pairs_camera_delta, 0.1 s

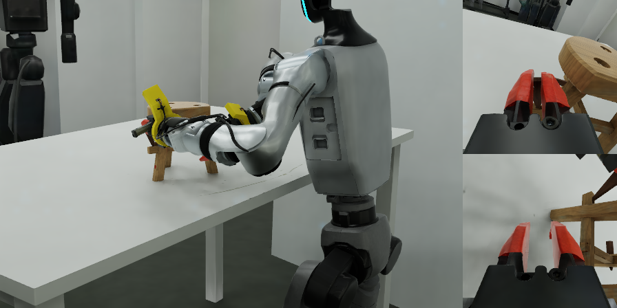R -61 -2 1261, -83 54 -9, -52 -73 44, 18. L -173 -61 1259, -52 -15 84, 79 -44 42, 6. Camera 352, 1 -97 -23

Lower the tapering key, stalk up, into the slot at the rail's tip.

R: rotation rx=-0.1 ry=+0.1 rz=-0.1 grip=+1 | L: position x=+0 y=+0 z=+8 rotation rx=-7.6 ry=+3.9 rz=-1.9 grip=-6
